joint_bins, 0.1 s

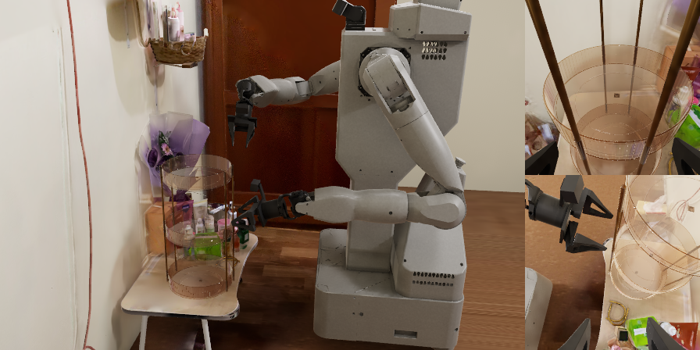R joints -59 -38 69 114 -33 -49 42, 467 99 720, 0 68 -74, 99 9 8, 44. L joints -33 8 9 -123 10 18 7, 438 295 536, 95 -7 -30, -7 -100 1, 89. Camera 145 1791 1233, 13 -93 -34, -99 -14 0

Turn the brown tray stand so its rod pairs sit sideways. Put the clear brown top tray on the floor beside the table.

122 135 133 121 129 135 138 128 128 128 128 128 128 128 128 252
